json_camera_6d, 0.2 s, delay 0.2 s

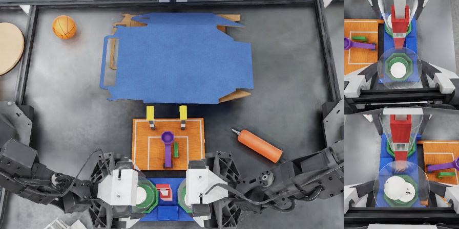R 43 171 665, -58 25 78, -1 -95 30, 73. L -66 174 664, 62 24 75, 1 95 -32, 72. Camera 781, -2 -30 -95
{"right": {"position": [0.043, 0.171, 0.665], "rotation": [-0.818, -0.165, -0.551, -0.007, -0.955, 0.297], "gripper": 0.073}, "left": {"position": [-0.066, 0.174, 0.664], "rotation": [0.783, -0.207, -0.587, 0.013, 0.948, -0.317], "gripper": 0.072}}

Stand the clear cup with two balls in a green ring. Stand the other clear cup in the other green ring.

{"right": {"position": [0.043, 0.172, 0.667], "rotation": [-0.822, -0.160, -0.547, -0.009, -0.956, 0.294], "gripper": 0.081}, "left": {"position": [-0.066, 0.174, 0.665], "rotation": [0.783, -0.205, -0.587, 0.012, 0.949, -0.316], "gripper": 0.081}}
